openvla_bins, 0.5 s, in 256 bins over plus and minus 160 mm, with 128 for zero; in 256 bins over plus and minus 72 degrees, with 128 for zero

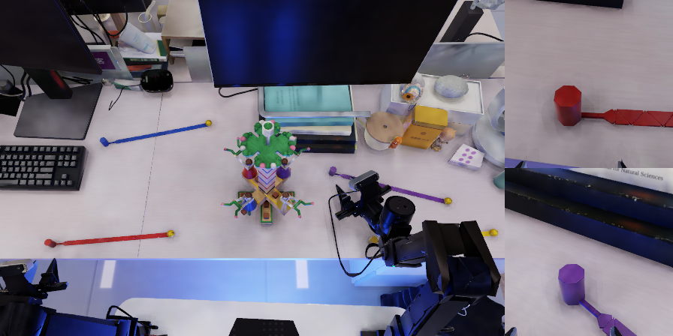R 258 45 972, -43 -60 68, 88 -43 18, 45. L -532 247 902, -6 -61 79, 99 -13 -2, 45. Camera 945, -3 -43 -90

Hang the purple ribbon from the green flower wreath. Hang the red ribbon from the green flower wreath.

128 128 128 128 128 128 133 128 128 128 129 128 128 134
